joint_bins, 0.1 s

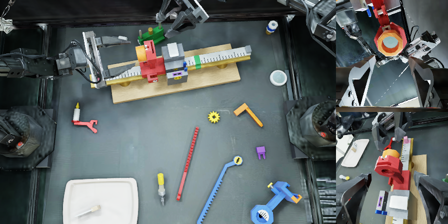R joints -50 24 -9 -111 -74 104, 251 11 236, -46 78 -42, 87 31 -39, 65. L joints 46 0 60 40 -67 0, 189 110 204, 17 -99 2, 94 16 31, 53. Camera -171 13 885, 27 -1 -96, -3 -100 0

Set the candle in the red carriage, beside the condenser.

128 128 128 128 128 128 255 124 116 124 130 142 123 146
